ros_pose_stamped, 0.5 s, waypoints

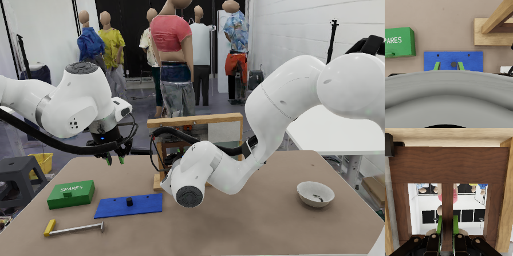R 599 27 135, 99 9 -14, -9 100 0, 17. L 447 232 197, 41 4 -91, 9 -100 0, 35. Camera -268 -27 581, 93 1 -37, -1 -100 -4
right_pose: {position: {x: 0.5988, y: 0.0269, z: 0.1347}, orientation: {x: -0.033, y: 0.754, z: 0.030, w: 0.655}}
right_gripper: {position: 0.0165}
left_pose: {position: {x: 0.4474, y: 0.2320, z: 0.1975}, orientation: {x: -0.977, y: -0.045, z: -0.211, w: 0.009}}
left_gripper: {position: 0.0347}

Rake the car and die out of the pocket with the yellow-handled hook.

right_pose: {position: {x: 0.5905, y: 0.0235, z: 0.1343}, orientation: {x: -0.030, y: 0.729, z: 0.032, w: 0.683}}
right_gripper: {position: 0.0000}
left_pose: {position: {x: 0.4393, y: 0.2780, z: 0.1790}, orientation: {x: -0.990, y: -0.057, z: -0.130, w: 0.004}}
left_gripper: {position: 0.0463}
